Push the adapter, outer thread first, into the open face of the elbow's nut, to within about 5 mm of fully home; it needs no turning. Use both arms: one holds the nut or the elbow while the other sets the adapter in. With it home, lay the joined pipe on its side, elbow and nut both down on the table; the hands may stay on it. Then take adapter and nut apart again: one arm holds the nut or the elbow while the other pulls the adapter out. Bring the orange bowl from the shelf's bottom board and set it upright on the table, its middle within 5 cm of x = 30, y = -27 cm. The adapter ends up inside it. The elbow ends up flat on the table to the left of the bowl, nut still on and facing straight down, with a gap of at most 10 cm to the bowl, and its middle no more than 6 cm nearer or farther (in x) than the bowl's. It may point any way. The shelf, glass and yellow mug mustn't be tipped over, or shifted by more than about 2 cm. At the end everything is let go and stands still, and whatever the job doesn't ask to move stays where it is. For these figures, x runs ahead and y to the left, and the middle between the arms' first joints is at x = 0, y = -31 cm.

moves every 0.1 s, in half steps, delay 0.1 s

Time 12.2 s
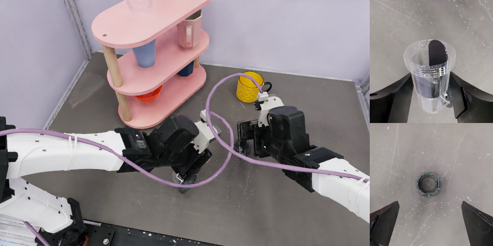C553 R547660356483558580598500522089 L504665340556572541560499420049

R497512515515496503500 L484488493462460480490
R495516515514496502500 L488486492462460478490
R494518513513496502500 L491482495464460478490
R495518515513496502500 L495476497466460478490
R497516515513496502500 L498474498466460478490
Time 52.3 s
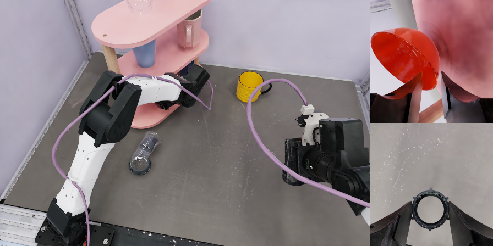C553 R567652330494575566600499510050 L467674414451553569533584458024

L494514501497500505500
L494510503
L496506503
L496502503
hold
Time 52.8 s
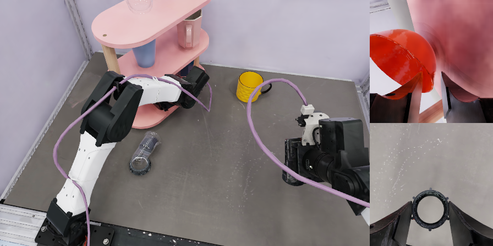C553 R567652330494575566600499510050 L466676414449554568531584456024

hold
L502496500
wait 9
L502498500500500500488
L502498500500500500488
L502498500500500500491
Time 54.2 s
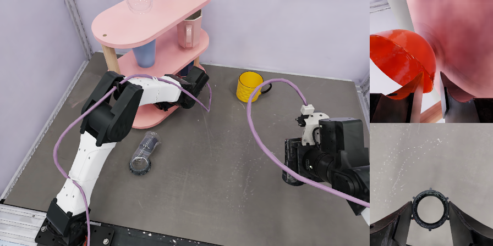C553 R567652330494575566600499510050 L466676414449553568530584456017

hold
hold
hold
L500498500500500500487
L500498500500500500487
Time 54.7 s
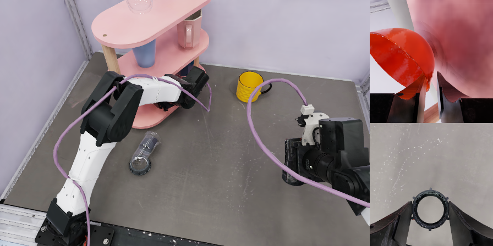C553 R567652330494575566600499510050 L466676414449553568530585456010

L500498500500500500493
L500498500500500500495
L500498500500500500495
L500498502500500500495
hold
hold
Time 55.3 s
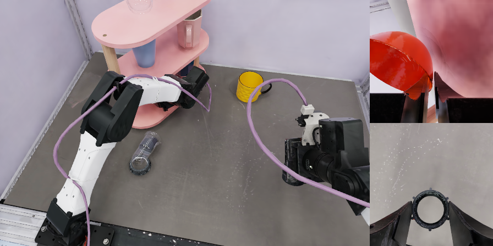C553 R567652330494575566600499510050 L466676414449553568530585456005

hold
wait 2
L517494481495500497495
L534488462493500495495
L549480445488500490495
L563480430483502487495
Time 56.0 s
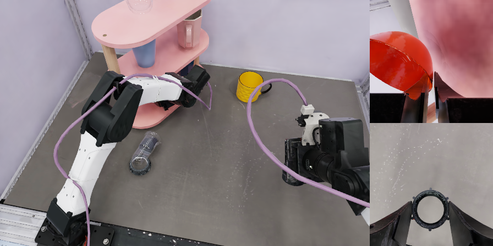C553 R567652330494575566600499510050 L467674413449554567532584456005

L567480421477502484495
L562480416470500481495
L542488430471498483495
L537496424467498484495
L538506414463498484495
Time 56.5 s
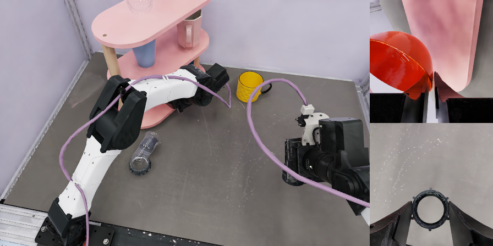C553 R567652330494575566600499510050 L481667402456565562540576448005

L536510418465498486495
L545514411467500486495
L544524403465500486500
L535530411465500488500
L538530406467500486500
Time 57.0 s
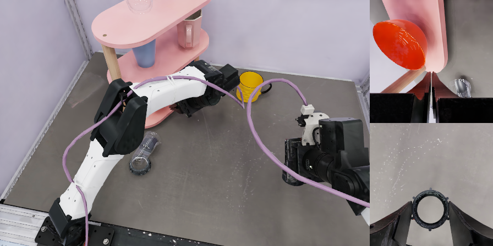C553 R567652330494575566600499510050 L488665390462576554545566440000

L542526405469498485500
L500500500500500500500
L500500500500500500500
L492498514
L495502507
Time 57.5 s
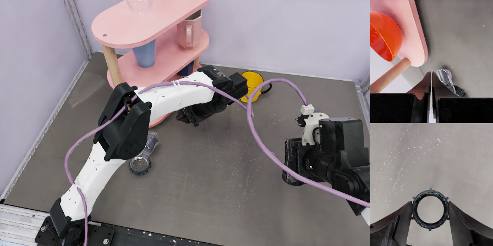C553 R567652330494575566600499510050 L493667383465580549548560436000

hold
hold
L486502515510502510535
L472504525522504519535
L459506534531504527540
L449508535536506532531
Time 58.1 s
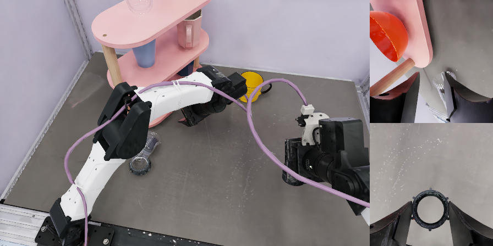C553 R567652330494575566600499510050 L491668385462576553545565439035

L453492543538506530527
L458478550541506523514
L463468553535504516500
L461466554533502513500
L463466555524502508500
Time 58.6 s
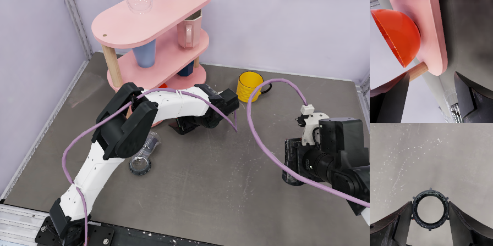C553 R567652330494575566600499510050 L482672392451557566528582450063

L464470551517502505500
L468472548513502502500
L471474542510502500500
L477474532508504499500
L483482521501504496494
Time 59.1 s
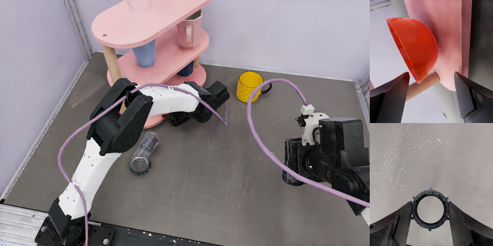C553 R567652330494575566600499510050 L477672400449552569526585455063

L490488514497504492494
L493496507492502489495
L495502505490502488493
L499506504487502486494
L501508504487502484495
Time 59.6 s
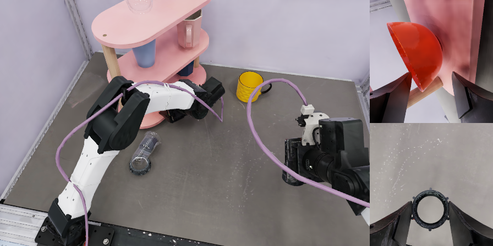C553 R567652330494575566600499510050 L475673402450554568527584453052

L502506502487504486500
L502502500490504490500
L502500500492504491500
L502496498493504493500
L502496498495502493500
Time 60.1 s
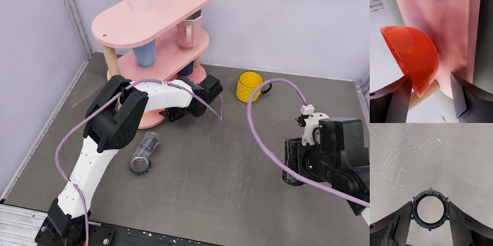C553 R567652330494575566600499510050 L475674403452558566530581451052

L502494498495502495500
L500492500497502494500
L500490500
L500488500
L500490498
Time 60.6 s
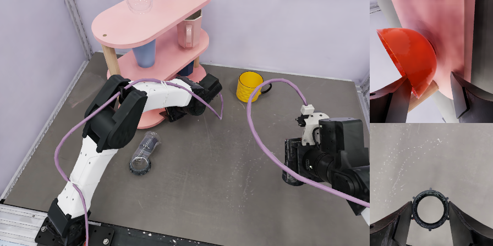C553 R567652330494575566600499510050 L475674403454561565532579448052

hold
L497504496
L497508496
L497508496
L497508496
L498506498
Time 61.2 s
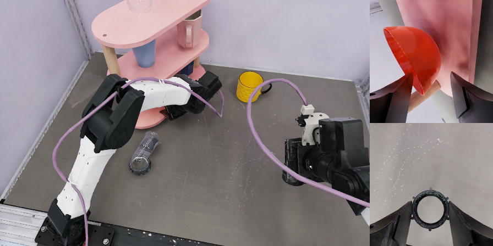C553 R567652330494575566600499510050 L475673403455561565533579449052

L500504498
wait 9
L502506498498500500494
L505510493496500499494
L506512489494500499487
L510516486493498497491
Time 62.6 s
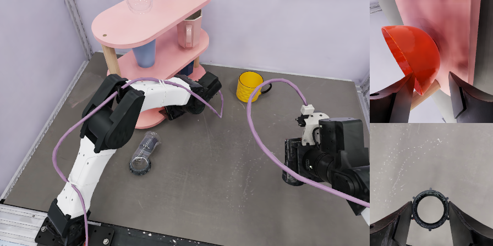C553 R567652330494575566600499510050 L475673402455561565532579448046

L512518486493498495485
L516520485493498493491
L520522486493500493486
L522522486493500493492
L520522488493500493489
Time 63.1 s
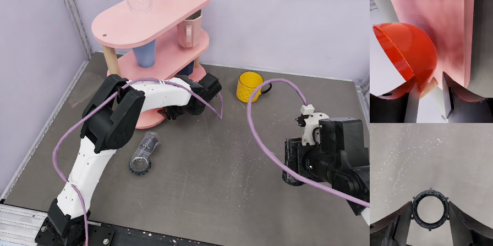C553 R567652330494575566600499510050 L475674400454563563533578446023

L521520490493500493494
L519518493495500493491
L517518495497500494494
L516516497
L516514499
